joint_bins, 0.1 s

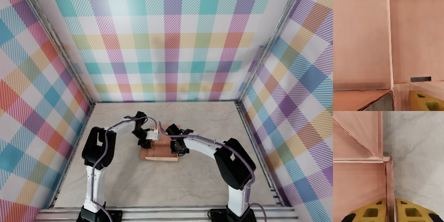R joints 38 111 74 -39 6 40, 328 -73 39, 24 5 -97, -3 -100 -6, 6. L joints -19 127 90 -46 28 75, 386 90 18, -7 -46 -88, -99 10 3, 39. Camera -56 -8 860, 64 0 -77, -1 -100 -1

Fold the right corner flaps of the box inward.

128 127 128 128 127 128 0 128 127 126 129 128 128 109
